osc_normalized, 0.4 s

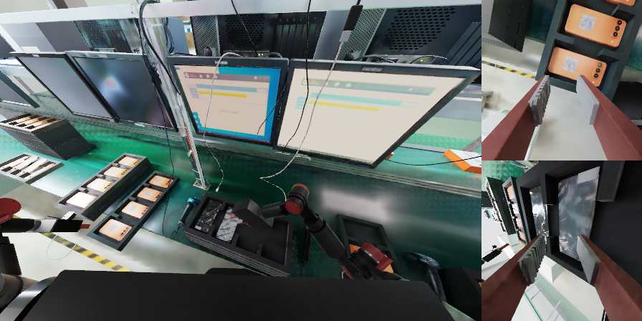R 369 28 195, 19 62 -76, -23 -73 -65, 35. L 339 739 149, 35 1 -94, 3 -100 0, 30. Base. Head 0 41. Camera 108 -3 789, 73 2 -68, 3 -100 -1

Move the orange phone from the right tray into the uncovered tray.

[0.000, 0.000, 0.000, 0.000, 0.000, 0.000, -0.03, 0.000, 0.000, 0.000, 0.000, 0.000, 0.000, 0.14, -0.114, 0.031, 0.000, 0.000, 0.000]
